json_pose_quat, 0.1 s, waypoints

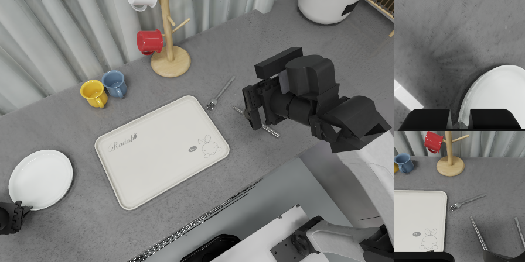R 340 -304 223, 76 -1 -65, -1 -100 1, 73. L 482 336 18, 50 2 -87, 70 -59 39, 1. Camera 153 -3 758, 36 -23 -90, -52 -86 1
{"right": {"position": [0.340, -0.304, 0.223], "rotation": [0.006, 0.909, -0.003, 0.417], "gripper": 0.073}, "left": {"position": [0.482, 0.336, 0.018], "rotation": [0.106, 0.861, 0.438, 0.235], "gripper": 0.001}}

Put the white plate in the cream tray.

{"left": {"position": [0.481, 0.337, 0.041], "rotation": [0.111, 0.860, 0.438, 0.239], "gripper": 0.000}}
